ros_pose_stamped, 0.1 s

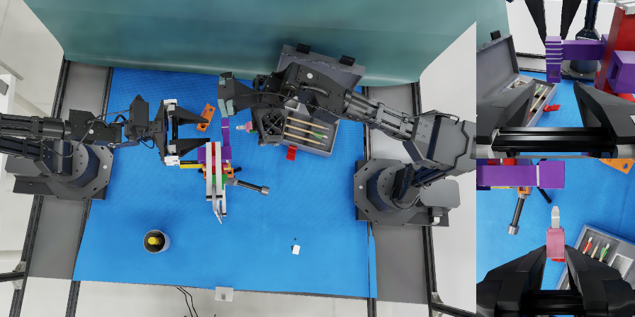R 81 -49 309, -8 25 -97, 99 15 -4, 16. L 59 69 301, 15 -99 -3, -99 -15 4, 39. Camera -195 -21 1047, 25 1 -97, 8 -100 1
right_pose: {position: {x: 0.0812, y: -0.0493, z: 0.3090}, orientation: {x: -0.647, y: -0.751, z: -0.067, w: 0.112}}
right_gripper: {position: 0.0159}
left_pose: {position: {x: 0.0593, y: 0.0690, z: 0.3010}, orientation: {x: 0.554, y: -0.456, z: 0.518, w: 0.465}}
left_gripper: {position: 0.0393}

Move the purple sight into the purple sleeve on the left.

right_pose: {position: {x: 0.0811, y: -0.0482, z: 0.3098}, orientation: {x: -0.647, y: -0.751, z: -0.067, w: 0.113}}
right_gripper: {position: 0.0000}
left_pose: {position: {x: 0.0593, y: 0.0690, z: 0.3009}, orientation: {x: 0.555, y: -0.456, z: 0.518, w: 0.465}}
left_gripper: {position: 0.0404}
